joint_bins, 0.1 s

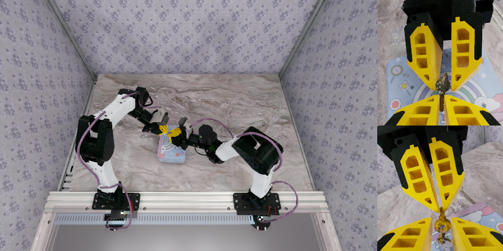R joints 46 106 36 62 -24 14, 267 70 128, 34 93 -12, 89 -36 -30, 17. L joints -15 106 81 -70 51 94, 279 97 138, -26 -73 -63, -95 29 6, 4. Camera -164 -8 945, 50 0 -86, 0 -100 0

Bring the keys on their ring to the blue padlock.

128 128 128 128 128 128 32 128 128 128 128 128 128 2
